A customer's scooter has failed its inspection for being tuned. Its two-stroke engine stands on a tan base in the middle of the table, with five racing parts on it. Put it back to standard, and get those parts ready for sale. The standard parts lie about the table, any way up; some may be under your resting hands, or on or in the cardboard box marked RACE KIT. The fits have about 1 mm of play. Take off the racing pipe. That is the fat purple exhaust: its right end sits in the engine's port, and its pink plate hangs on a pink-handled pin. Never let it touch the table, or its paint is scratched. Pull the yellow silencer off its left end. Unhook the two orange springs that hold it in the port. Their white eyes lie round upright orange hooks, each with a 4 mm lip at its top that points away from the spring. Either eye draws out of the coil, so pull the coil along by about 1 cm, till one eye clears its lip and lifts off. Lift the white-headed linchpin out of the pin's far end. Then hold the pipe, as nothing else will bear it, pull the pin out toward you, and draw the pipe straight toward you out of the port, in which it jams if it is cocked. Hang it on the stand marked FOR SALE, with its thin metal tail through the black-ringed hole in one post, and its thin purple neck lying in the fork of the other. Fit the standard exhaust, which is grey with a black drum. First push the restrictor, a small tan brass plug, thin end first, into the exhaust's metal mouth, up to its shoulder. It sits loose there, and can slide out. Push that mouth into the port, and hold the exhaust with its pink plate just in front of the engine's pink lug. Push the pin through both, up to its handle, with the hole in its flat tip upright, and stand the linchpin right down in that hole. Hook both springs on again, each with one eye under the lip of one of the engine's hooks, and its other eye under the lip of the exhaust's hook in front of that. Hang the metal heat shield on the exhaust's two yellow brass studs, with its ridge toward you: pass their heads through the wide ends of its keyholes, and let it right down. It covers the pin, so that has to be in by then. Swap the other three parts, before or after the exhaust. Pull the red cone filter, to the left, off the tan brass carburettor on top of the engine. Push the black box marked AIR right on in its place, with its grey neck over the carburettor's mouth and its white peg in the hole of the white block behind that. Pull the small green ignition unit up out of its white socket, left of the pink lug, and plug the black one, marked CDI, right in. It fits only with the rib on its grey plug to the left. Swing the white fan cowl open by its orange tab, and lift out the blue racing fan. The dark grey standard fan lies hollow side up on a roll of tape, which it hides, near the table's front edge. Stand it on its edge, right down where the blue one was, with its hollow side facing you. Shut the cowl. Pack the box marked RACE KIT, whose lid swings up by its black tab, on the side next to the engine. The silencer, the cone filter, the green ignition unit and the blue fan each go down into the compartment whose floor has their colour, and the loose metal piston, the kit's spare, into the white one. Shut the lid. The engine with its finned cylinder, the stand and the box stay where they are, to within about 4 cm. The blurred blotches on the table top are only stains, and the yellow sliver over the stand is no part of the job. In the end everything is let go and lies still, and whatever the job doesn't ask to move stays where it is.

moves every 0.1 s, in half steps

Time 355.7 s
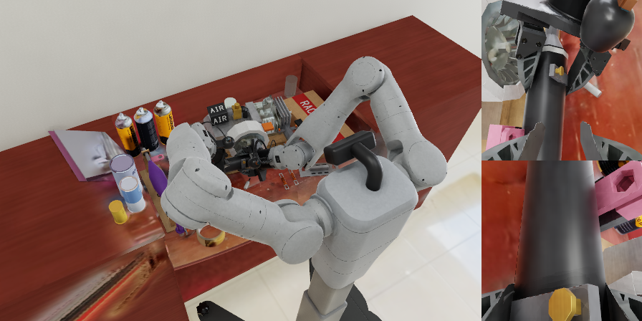C549 R488774482423554534481430568048e586677480 L484747464534580549540535415029e472654364

L499564520488438473500e496500536
L486576503481436479500e496500536
L479586483475438484500e496502536
L476590464471442488500e496502536
L477588448468448492500e496504534
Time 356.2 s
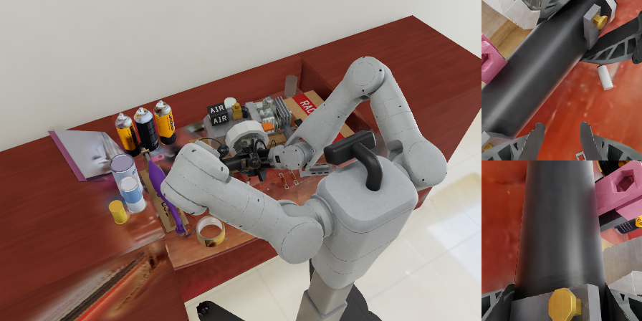C549 R488774482423554534481430568048e586677480 L478766462518585549585512448029e471654372

L480584435466454496500e498504530
L484576431468460498500e498504528
L490564431470466498500e498504526
L494552436474474498500e499504520
L497536450480484501500e499504516
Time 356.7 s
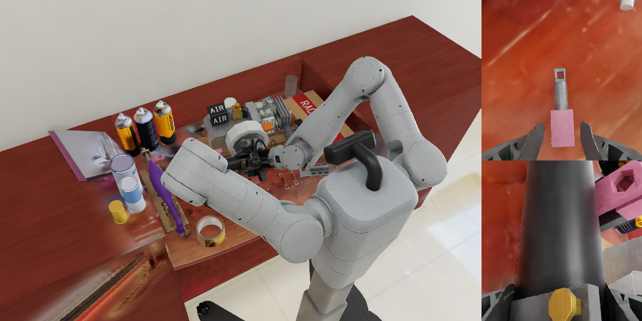C549 R488774482423554534481430568048e586677480 L475781447507595532597501475029e470655377

L500522468488490501500e499502510
L501508488496496500500e500500506
L500502496
hold
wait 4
L500512504
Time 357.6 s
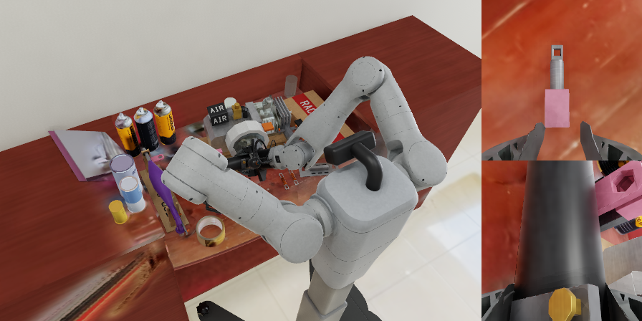C549 R488774482423554534481430568048e586677480 L475784443506596527598500479029e470656379

L502524506
L502530506498502500500
L502530506
L500522506
L502524504
